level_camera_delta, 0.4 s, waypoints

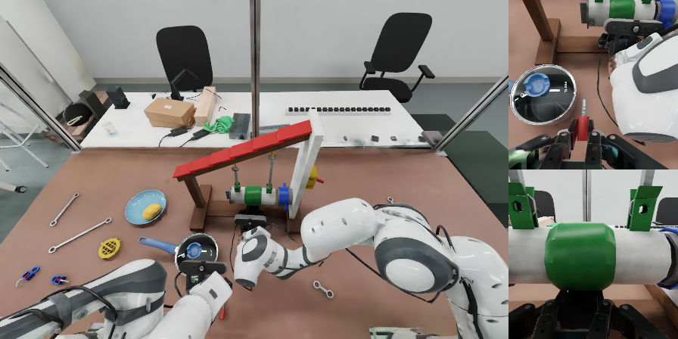R -9 835 447, 7 29 95, 100 -1 -7, 41. L -126 715 129, 4 87 50, 100 -2 -4, 15. Camera 930, 0 78 63, 100 0 0

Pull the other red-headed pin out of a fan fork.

R500500500500500500461 L446592459499493502485
